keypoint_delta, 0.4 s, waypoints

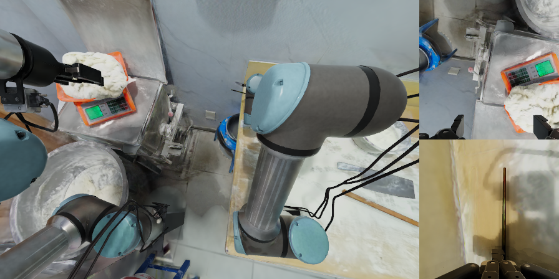R 220 751 584, 17 84 51, -28 54 -79, 0. L -329 339 306, 0 88 48, -100 -2 3, 88. Camera 767, -2 92 38, 100 2 0

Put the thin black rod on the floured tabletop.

R503476510499507503475532430
